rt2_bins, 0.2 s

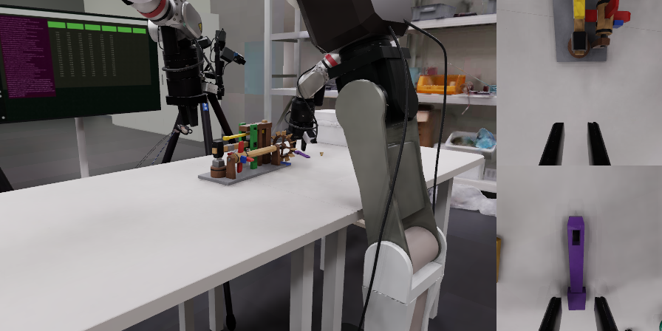R 383 -330 23, 20 -8 -98, 39 92 1, 33. L 292 227 183, 2 -13 -99, -99 -12 0, 22. Camera -592 821 316, 72 -66 -24, -68 -74 0

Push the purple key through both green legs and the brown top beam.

0 128 128 126 128 128 128 160 128 128 128 128 128 128 191
